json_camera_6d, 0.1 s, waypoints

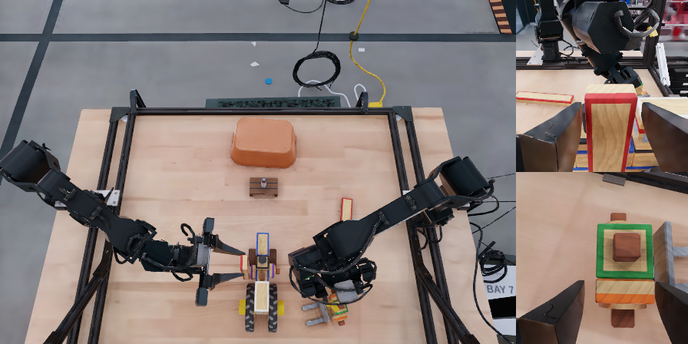R 192 306 890, 13 80 59, -97 22 -8, 47. L -41 202 787, 97 13 20, -4 91 -41, 40. Camera 1021, -1 -41 -91
{"right": {"position": [0.192, 0.306, 0.890], "rotation": [0.199, 0.561, -0.804, -0.971, 0.223, -0.085], "gripper": 0.047}, "left": {"position": [-0.041, 0.202, 0.787], "rotation": [0.234, -0.391, -0.890, -0.035, 0.912, -0.409], "gripper": 0.040}}

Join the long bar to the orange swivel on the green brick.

{"right": {"position": [0.192, 0.309, 0.893], "rotation": [0.191, 0.565, -0.803, -0.973, 0.217, -0.079], "gripper": 0.046}, "left": {"position": [-0.042, 0.201, 0.787], "rotation": [0.237, -0.390, -0.890, -0.029, 0.913, -0.408], "gripper": 0.039}}
